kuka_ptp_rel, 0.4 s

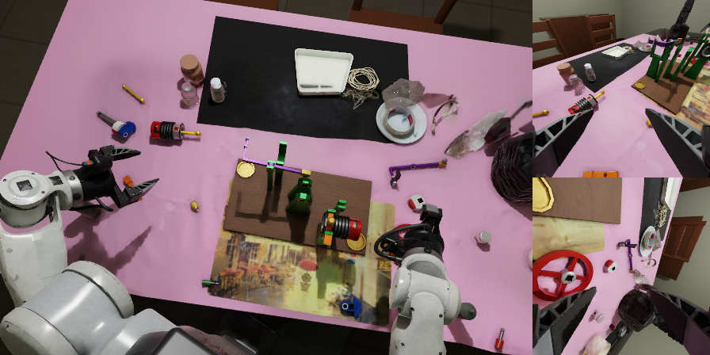R joints -87 -58 80 -118 -71 6 63, 491 -227 141, 75 4 -66, 63 28 72, 80. L joints 122 -79 -152 -123 1 29 -81, 253 396 164, 75 -32 -58, -40 -92 -1, 80. Camera 152 -5 960, 28 17 -95, 53 -85 0

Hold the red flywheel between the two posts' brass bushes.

R: PTP_REL {A1 1.05, A2 13.03, A3 -17.57, A4 0.40, A5 -16.28, A6 -18.70, A7 -1.89}
